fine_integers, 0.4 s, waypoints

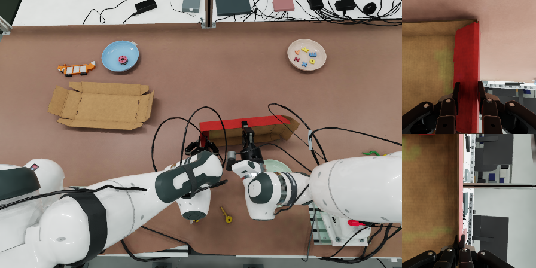R 295 -133 163, 98 8 -18, 18 1 98, 4. L 255 33 99, 83 -7 -55, 5 100 -5, 25. Camera -12 26 938, 33 2 -94, -1 -100 -2
29518,-13345,16310,12951,14002,11712,388,25494,3310,9904,296,21527,-830,2528

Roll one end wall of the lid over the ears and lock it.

28137,-12875,16062,13021,14634,11653,29,25939,3640,8971,-1124,21790,525,1799
